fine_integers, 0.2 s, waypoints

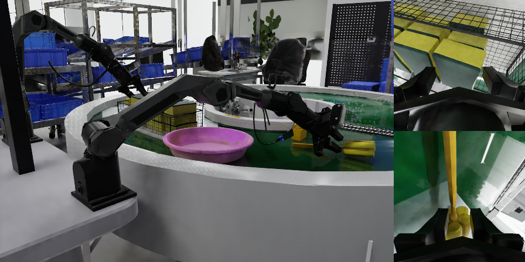R 661 -518 35, 72 -37 -59, 69 27 67, 28. L 425 202 121, 53 -32 -79, 3 93 -36, 71. Camera -315 -960 327, 65 72 -25, 74 -67 0
66085,-51824,3545,14678,16531,2845,2817,42461,20239,12105,-986,25453,-4835,7079

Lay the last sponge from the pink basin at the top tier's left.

66393,-51908,3991,14438,16394,2945,2702,42413,20026,11762,-1062,25576,-4923,7264
